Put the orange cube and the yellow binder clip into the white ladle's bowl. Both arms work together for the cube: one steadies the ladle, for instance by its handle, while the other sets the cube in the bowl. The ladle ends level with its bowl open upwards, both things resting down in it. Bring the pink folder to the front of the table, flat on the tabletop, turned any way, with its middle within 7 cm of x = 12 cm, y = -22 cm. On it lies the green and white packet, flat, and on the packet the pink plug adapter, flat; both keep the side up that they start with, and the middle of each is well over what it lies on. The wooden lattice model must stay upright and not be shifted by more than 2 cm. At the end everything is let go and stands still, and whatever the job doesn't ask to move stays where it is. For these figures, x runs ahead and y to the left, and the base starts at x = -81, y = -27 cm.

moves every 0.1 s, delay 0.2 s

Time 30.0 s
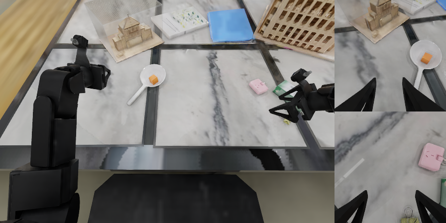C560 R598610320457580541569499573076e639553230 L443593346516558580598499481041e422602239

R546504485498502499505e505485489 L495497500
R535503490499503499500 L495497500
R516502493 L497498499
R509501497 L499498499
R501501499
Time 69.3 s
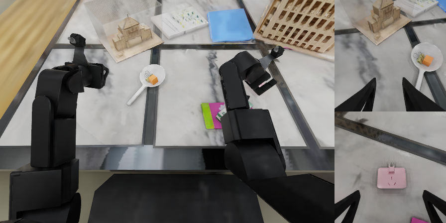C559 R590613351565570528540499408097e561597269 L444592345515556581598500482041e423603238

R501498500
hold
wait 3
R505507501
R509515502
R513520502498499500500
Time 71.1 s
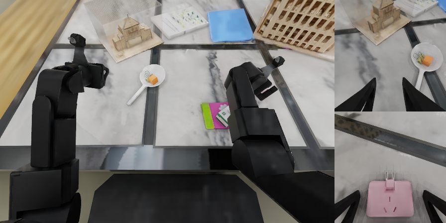C559 R599625354565570529540501408096e566596269 L444592345515556581598500482041e423603238

R498502500499500500490
R497502501499499500490
R497502501499499500490
R497501500499500500490
R498500500499500500490
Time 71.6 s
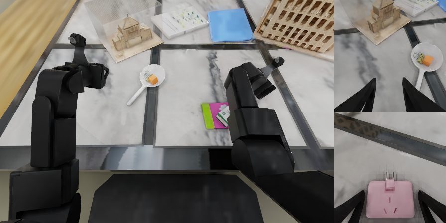C559 R599626354565570529540500408078e566596270 L444592345515556581598500482041e423603238

R499500501500499500490
R499499501500499500490
R499500499500500500490
R500500500500500500490
R500500499500500500495
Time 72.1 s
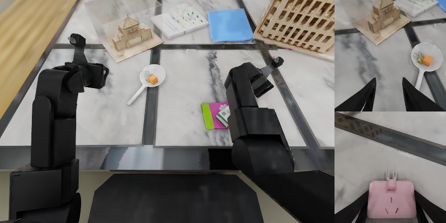C559 R599626354565570529540500409065e566596270 L444592345515556581598500482041e423603238

R500500499500500500495
R500500500500500500495
R500500499500500500505
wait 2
R500489500
R500479500
R499464499
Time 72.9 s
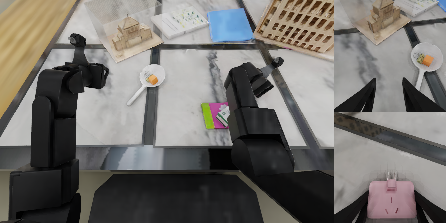C559 R598626353564571528540499409065e567596270 L444592345515556581598500482041e423603238

R501452497
R500460496503495498500
R496475494503490499500
R493485485502482499500
R491493478501476499500
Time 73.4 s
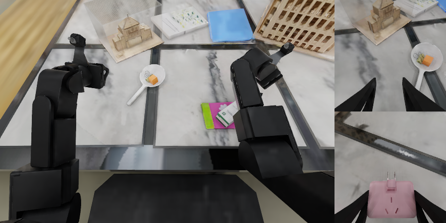C559 R596609353562571533546501411065e573596266 L444592345515556581598500482041e423603238

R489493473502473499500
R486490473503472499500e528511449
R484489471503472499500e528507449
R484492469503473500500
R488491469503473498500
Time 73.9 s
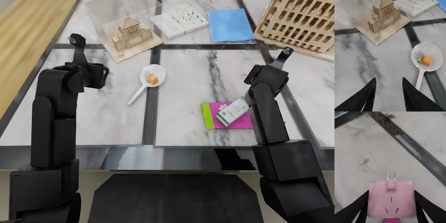C560 R586609344538572558583500445065e585600248 L442592346515556581598500482041e422602239

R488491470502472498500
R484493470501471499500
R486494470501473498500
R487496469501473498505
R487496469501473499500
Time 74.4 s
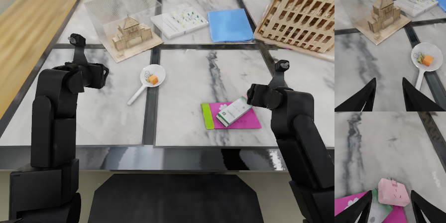C560 R577608330504571570600501494059e602596228 L442592346515556581598500482041e422602239

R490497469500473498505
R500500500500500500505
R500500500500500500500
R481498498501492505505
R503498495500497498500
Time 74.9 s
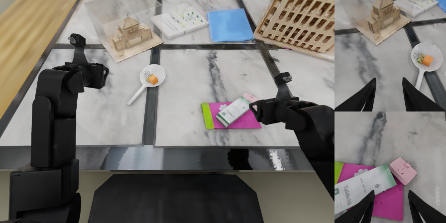C559 R572609321482570569598503522051e616587217 L444592345515556581598500482041e423603238

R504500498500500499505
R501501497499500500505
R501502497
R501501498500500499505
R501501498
